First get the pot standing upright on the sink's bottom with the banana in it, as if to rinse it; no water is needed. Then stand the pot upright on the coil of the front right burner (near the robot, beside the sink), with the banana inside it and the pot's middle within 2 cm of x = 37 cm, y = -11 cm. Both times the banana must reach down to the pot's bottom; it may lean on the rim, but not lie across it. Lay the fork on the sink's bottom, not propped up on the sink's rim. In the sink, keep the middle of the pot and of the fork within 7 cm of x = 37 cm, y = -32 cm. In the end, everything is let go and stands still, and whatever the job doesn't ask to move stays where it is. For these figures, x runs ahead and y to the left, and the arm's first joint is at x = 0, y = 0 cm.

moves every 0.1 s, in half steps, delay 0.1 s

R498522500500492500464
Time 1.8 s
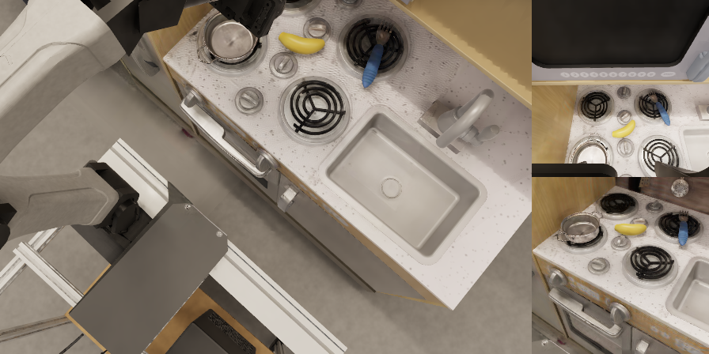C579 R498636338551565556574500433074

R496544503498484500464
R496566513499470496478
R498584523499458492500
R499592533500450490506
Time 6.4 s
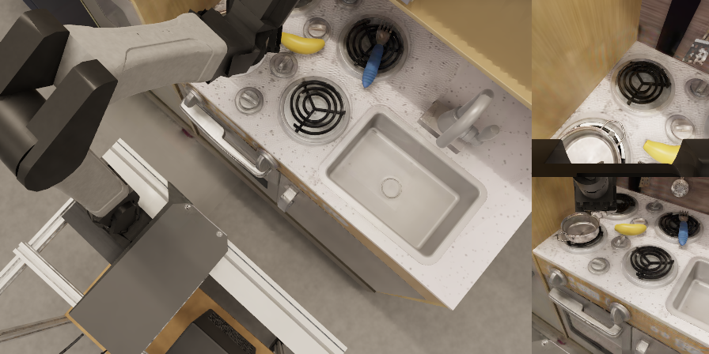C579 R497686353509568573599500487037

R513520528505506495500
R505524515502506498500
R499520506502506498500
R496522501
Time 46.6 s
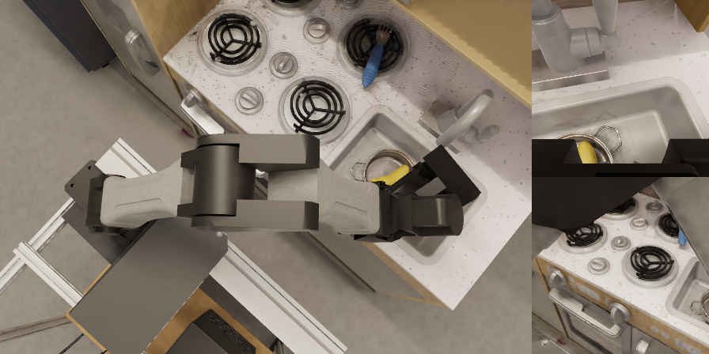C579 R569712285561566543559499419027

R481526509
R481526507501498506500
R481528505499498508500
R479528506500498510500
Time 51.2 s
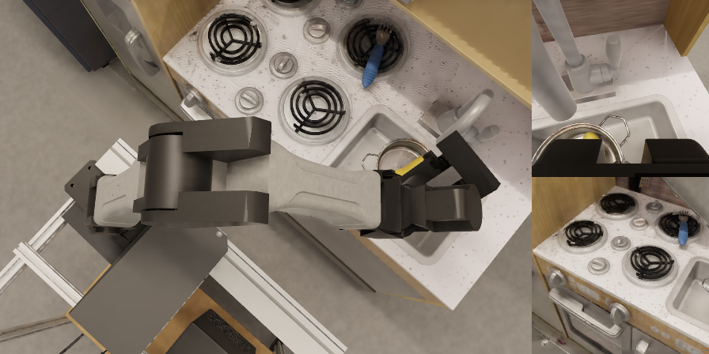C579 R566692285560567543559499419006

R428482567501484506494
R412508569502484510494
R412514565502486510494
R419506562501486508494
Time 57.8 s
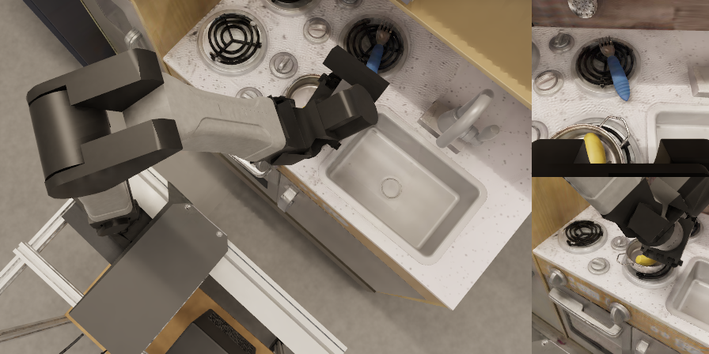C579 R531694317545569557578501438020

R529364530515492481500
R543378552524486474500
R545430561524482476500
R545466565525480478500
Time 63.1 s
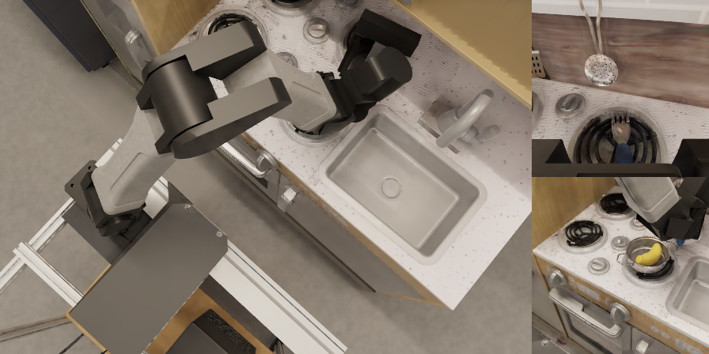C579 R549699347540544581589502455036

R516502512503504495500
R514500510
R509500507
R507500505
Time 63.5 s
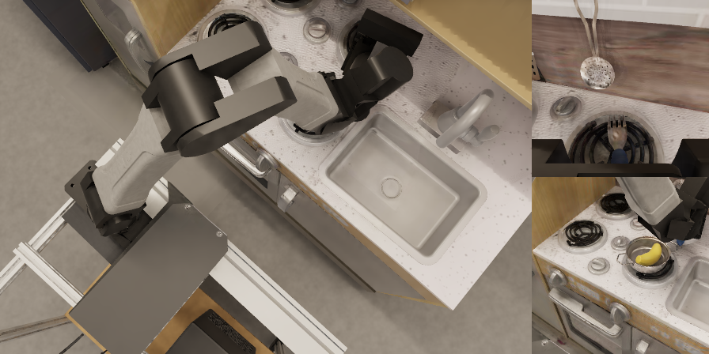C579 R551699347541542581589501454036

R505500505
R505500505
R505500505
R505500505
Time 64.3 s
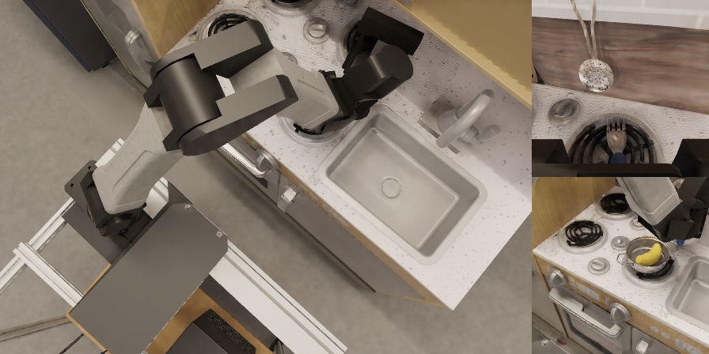C579 R551699348542541581589501454036

hold
R500500500500500500463
R500500500500500500463
R498500500500498500478
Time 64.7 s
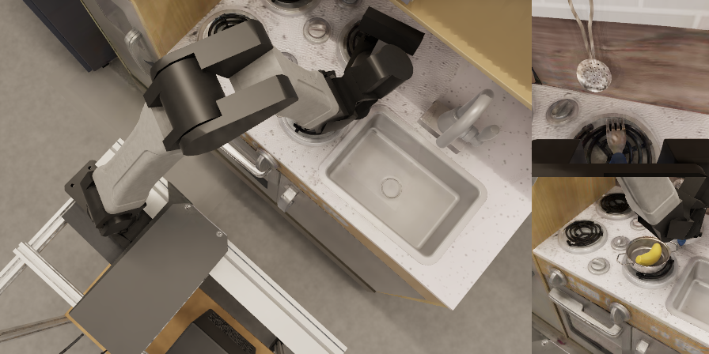C579 R552699348543541580588501453020

R498500500500498502484
R498500500500498502484
R498500500500498502484
hold
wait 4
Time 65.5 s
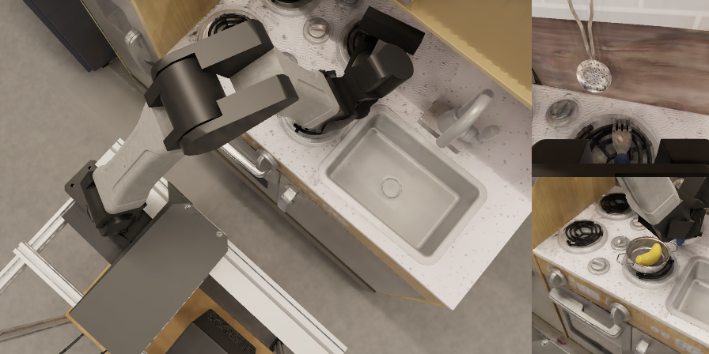C579 R552699348543541580588501453017

hold
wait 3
R489486482
R480470467502500502490
R487452443502514500490
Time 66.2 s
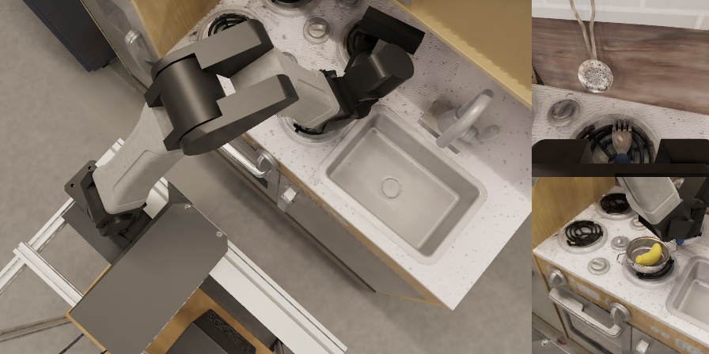C579 R551699348542541581589502454017

R501434421504528497490
R521426407503542493490
R536422403504552489490
R537434405502556489490
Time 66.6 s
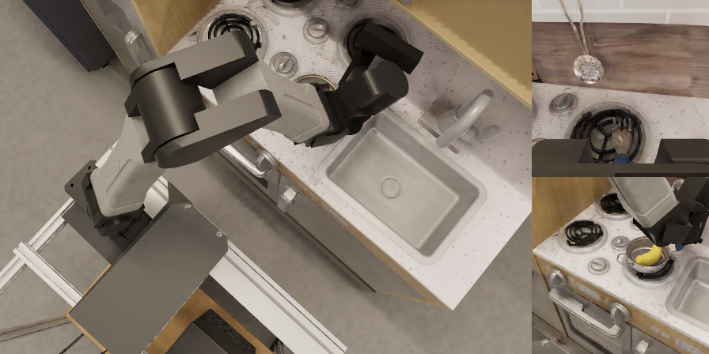C579 R549695338548543576583505445017

R537442407502558488490
R539446408500560488490
R541444408502562486490
R542444410502564486490
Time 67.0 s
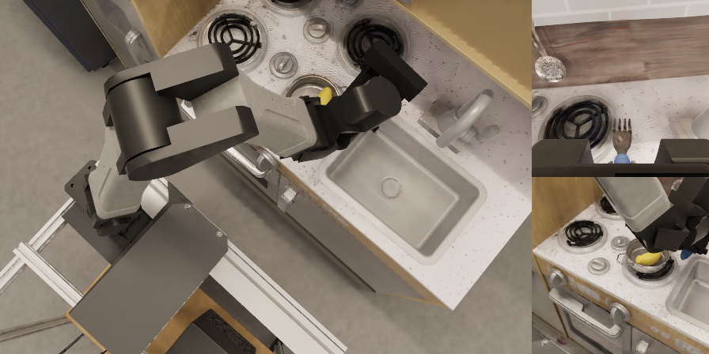C579 R551693326563547562568505427017

R542446410502564486490
R538452415500564486490
R536456415500564486490
R533460415500566488490
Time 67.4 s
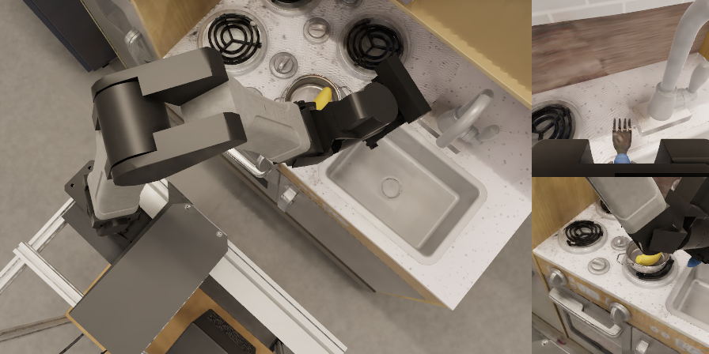C579 R555693317575549545549504413017

R528464414500566490490
R525466417498566490490
R523472419499566492490
R521476421499566494490
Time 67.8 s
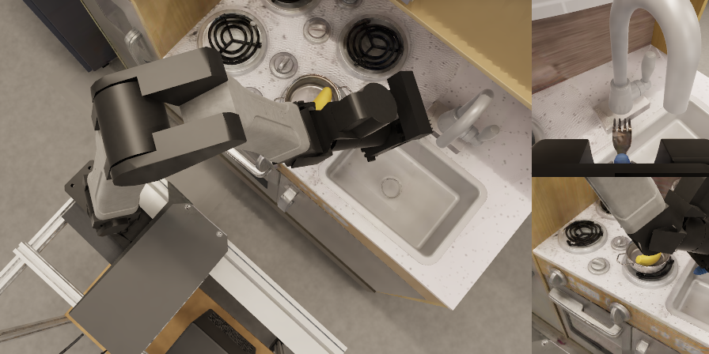C579 R558693307585550519521501402017

R522482425499566494490
R529482432500564490490
R534490436500562490490
R539508445502554488490
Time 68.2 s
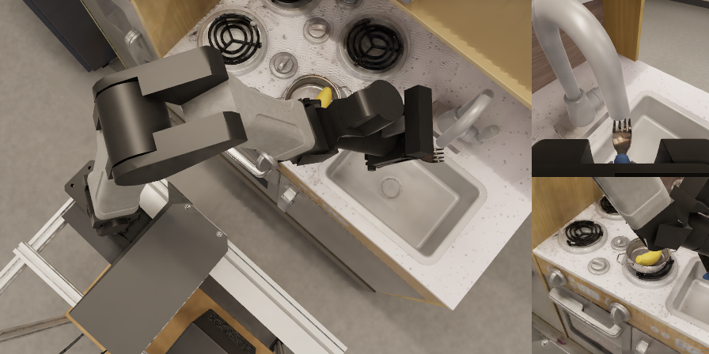C579 R562692298587549494493501400017

R543518456503546483490
R529542467502532486490
R516552477500522488490
R513544484500516488490
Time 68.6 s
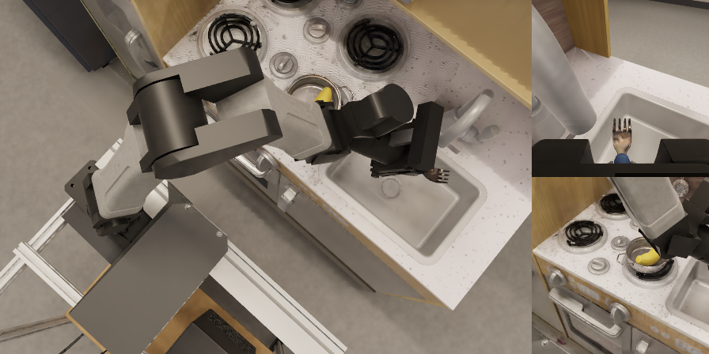C579 R565701293584549479476499403017

R512536490502512488490
R515526491502510486490
R517520493501508484490
R519500493501508484490
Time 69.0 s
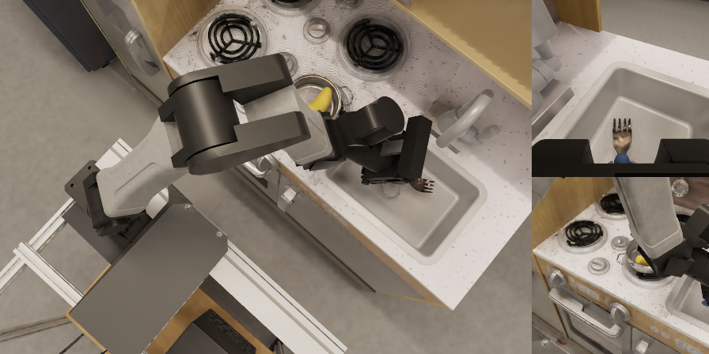C579 R563713292582552476474497404017

R519496495501508484490
R521490494501508484490
R519494495501508484490
R515498493502506486490
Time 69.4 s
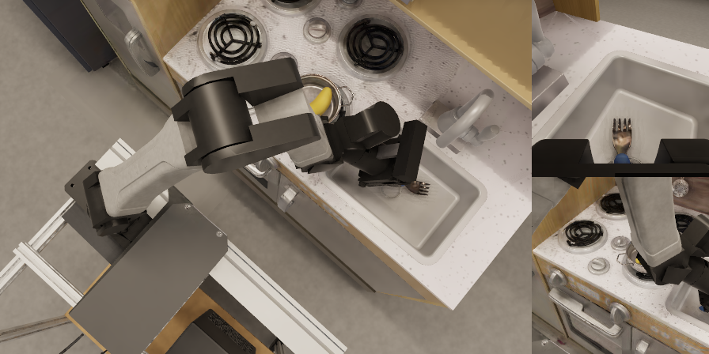C579 R563717291582552475473497404017

R515492493502506486490
R515490495502506486490
R515490495502506488490
R513496494500506490490
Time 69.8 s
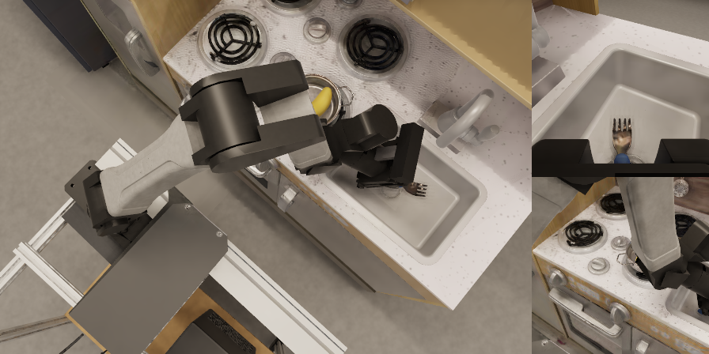C579 R563720291582552475473497404017

R511498494501506492490
R507498495501506492490
R505496493501506492490
R505496493501506492490
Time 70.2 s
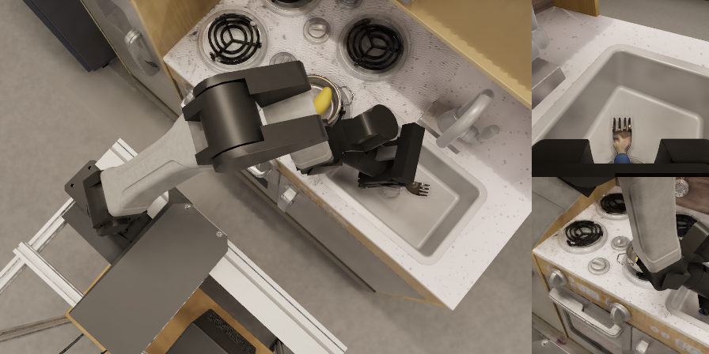C579 R564720291582551475473497404017

R505496493499506492490
R503496493499506494490
R503496493499506494490
R503496491499506494490
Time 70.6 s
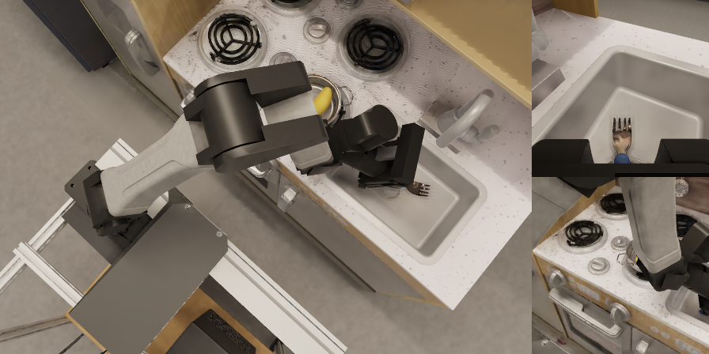C579 R564720291583550475472497404017

R503496493
R501496496
R500496498
hold
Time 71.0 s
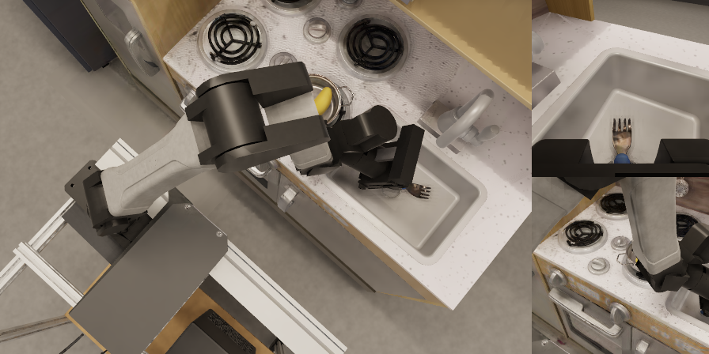C579 R564720290583549473470497405017

hold
hold
hold
R498498502502498500518
R498498502502498500518
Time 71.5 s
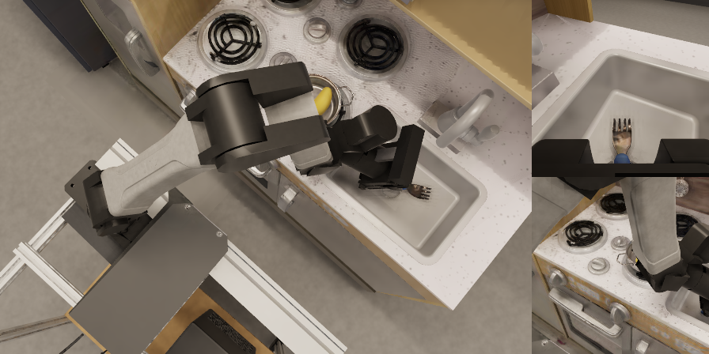C579 R565720290583548472470497405017

R498498502500498500517
hold
hold
hold
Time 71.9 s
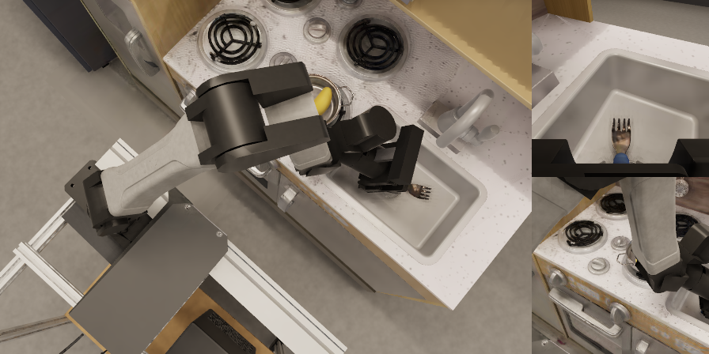C579 R564720290583548472470497405033

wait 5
R496476501
R494452499500500502500
R481426497499498506500
R477404498498496511500
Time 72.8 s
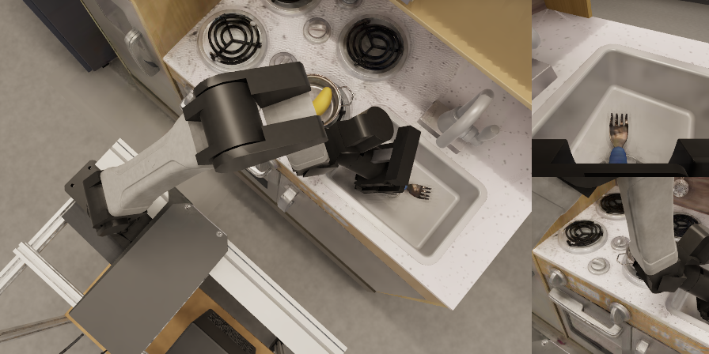C579 R563720290582549472470497405033

R470400501498492511500
R460414501498488512500
R451438498496488513500
R453450496494490511500
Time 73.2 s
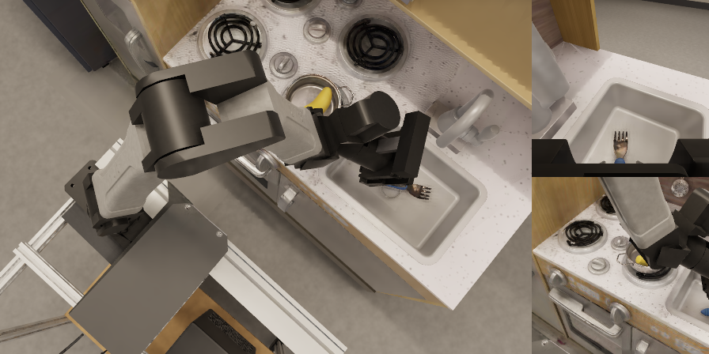C579 R561701291584548476473499404033

R469454495495494507500
R481450497498496500500
R489464498
R489480498
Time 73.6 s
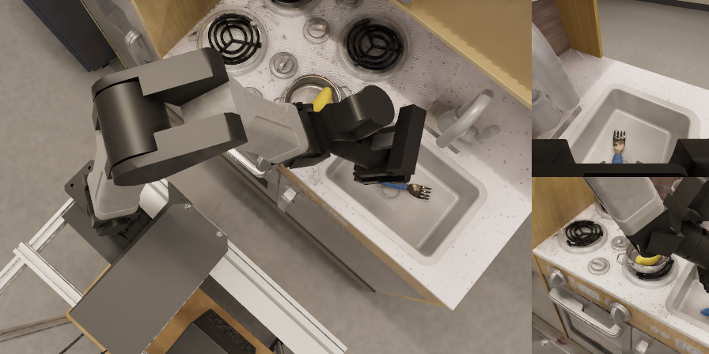C579 R558693290585548478475500403033

R489496496497498507500
R487500496495498507500
R489500496495498507500
R489498496495498507500
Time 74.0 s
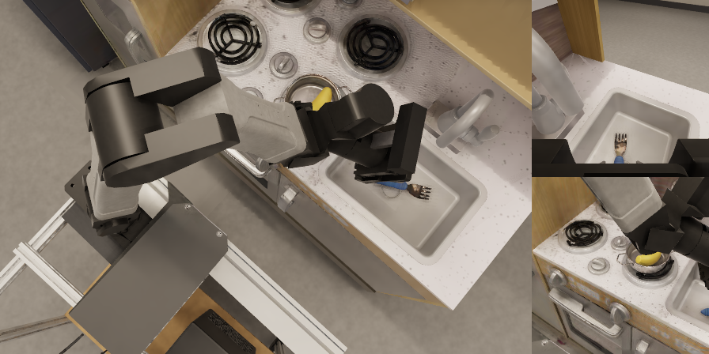C579 R557692291586547479476500403033

R491496495497500505500
R495494497
R498496498
hold
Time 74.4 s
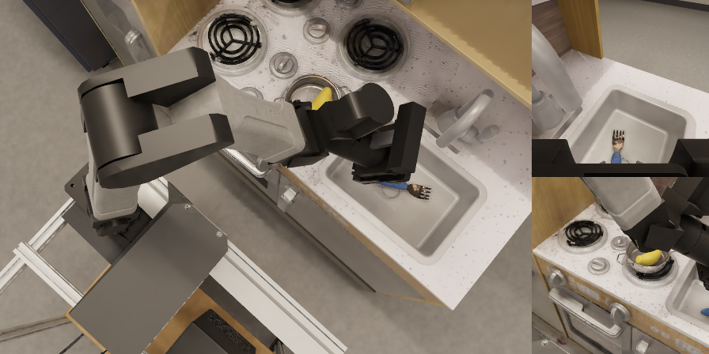C579 R556692290585549479476499403033

hold
hold
hold
hold
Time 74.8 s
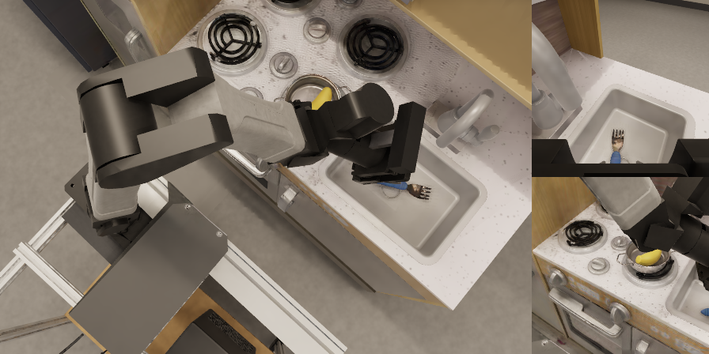C579 R556692290584549478476498403033

hold
hold
hold
hold
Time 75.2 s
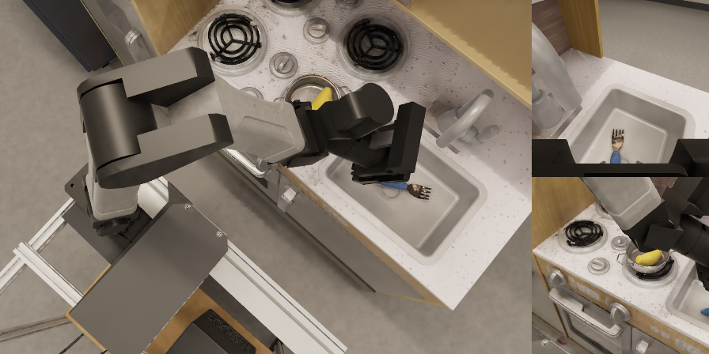C579 R556692290584549478476498403033

hold
hold
hold
hold
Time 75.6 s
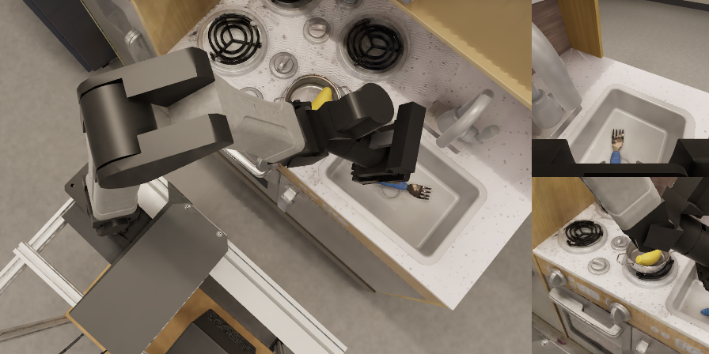C579 R556692290584549478476498403033

hold
hold
hold
hold
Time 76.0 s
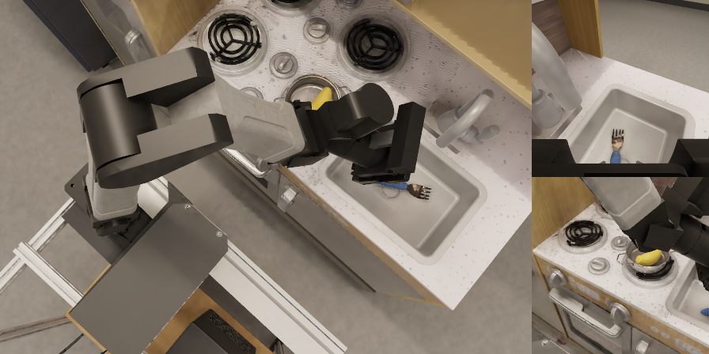C579 R556692290584549478476498403033

done
